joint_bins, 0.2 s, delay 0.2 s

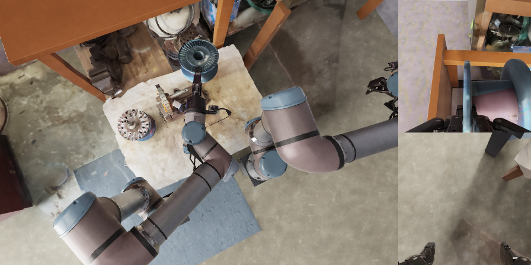R joints -10 -95 97 -93 -90 -40, 55 -734 645, 0 -1 -100, 86 52 0, 88. L joints 18 -96 117 -20 48 91, 458 -132 690, 87 -49 -1, 0 1 -100, 12. Camera 110 35 1559, 15 -7 -99, -45 -90 0

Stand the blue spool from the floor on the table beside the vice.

128 128 128 128 128 128 255 124 146 138 101 140 128 0
